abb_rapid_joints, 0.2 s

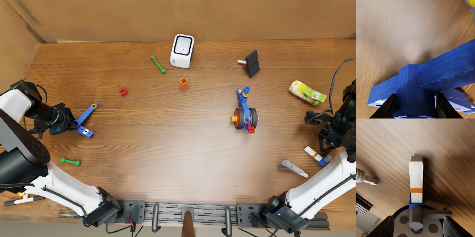R joints -37 127 93 -85 14 -75, 223 -470 64, -50 5 -87, 58 -73 -37, 46. L joints 38 112 77 -54 7 -74, 300 453 61, 9 -10 -99, 93 36 5, 33. Camera 42 6 748, 38 5 -92, 2 -100 -5
T_ROB_R: MoveAbsJ [-36.5,126.7,93.2,-84.7,14.1,-74.5], vmax, fine, tool0;
T_ROB_R: g_MoveTo 46.0;
T_ROB_L: MoveAbsJ [38.2,112.2,77.5,-54.4,7.2,-73.6], vmax, fine, tool0;
T_ROB_L: g_MoveTo 32.7;

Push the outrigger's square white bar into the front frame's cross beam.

T_ROB_R: MoveAbsJ [-36.5,125.7,91.1,-82.7,14.3,-74.8], vmax, fine, tool0;
T_ROB_R: g_MoveTo 40.5;
T_ROB_L: g_MoveTo 11.7;
